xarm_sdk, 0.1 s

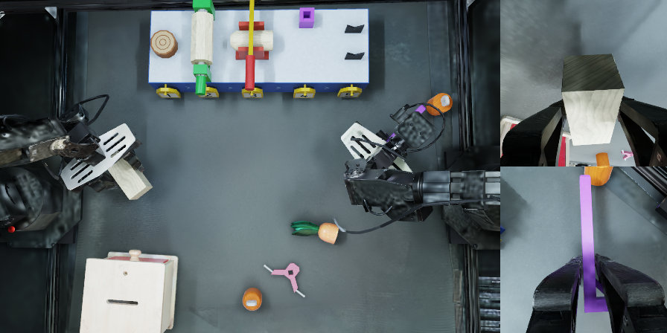R 109 -263 54, 45 -45 -77, -71 -71 0, 11. L 46 255 58, -19 -17 -97, 61 -79 1, 42. Camera -5 -37 868, 8 6 -99, 0 -100 -6
right.set_servo_cartesian([109.2, -263.3, 53.6, 179.7, -39.4, -44.9])
right.set_gripper_position(158)
left.set_servo_cartesian([45.9, 255.5, 58.0, 179.2, 14.8, 37.2])
left.set_gripper_position(582)

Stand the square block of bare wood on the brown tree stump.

right.set_servo_cartesian([123.8, -252.8, 81.2, 182.6, -34.1, -49.0])
right.set_gripper_position(3)
left.set_servo_cartesian([55.8, 255.6, 65.8, 171.5, 12.2, 31.5])
left.set_gripper_position(426)
